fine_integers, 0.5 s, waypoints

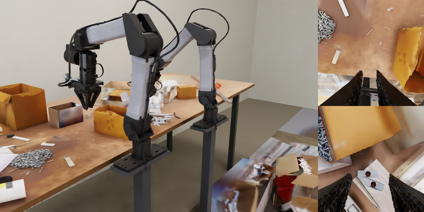R 382 -175 64, 54 -4 -84, -3 -100 3, 65. L 250 248 157, 8 2 -100, 16 -99 -1, 26. Camera -580 854 454, 60 -74 -29, -78 -63 0
38229,-17456,6385,29823,-300,8802,6532,24984,24814,15651,-31136,-2562,-1214,2619

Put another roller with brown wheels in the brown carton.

38602,-17028,5347,30087,-48,8884,6535,24963,24804,15641,-31137,-2553,-1190,2598
